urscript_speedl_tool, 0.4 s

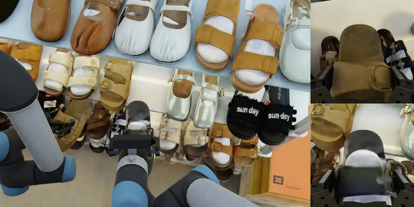R -56 859 234, -1 70 72, 100 0 1, 71. L -333 1037 345, 41 72 56, 85 -9 -51, 68. Camera 1300, 0 93 36, 100 0 0

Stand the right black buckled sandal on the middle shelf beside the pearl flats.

speedl(in_tool([0.153, 0.014, 0.127, -0.10, -0.05, 0.13]), a=5) # right
rq_move(160) # right
speedl(in_tool([0.000, 0.000, 0.000, 0.00, 0.00, 0.00]), a=5) # left
rq_move(165) # left
